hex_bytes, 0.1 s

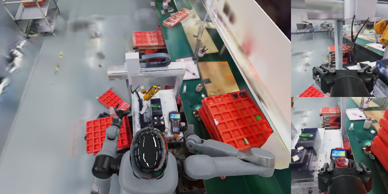R 284 1240 531, -1 68 73, 100 0 1, 42. L -184 1226 702, 20 26 95, 98 0 -20, 102. Camera 1407, -1 85 53, 100 1 0

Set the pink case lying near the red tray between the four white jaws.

8836C68088168117EEC56800800800800800800000
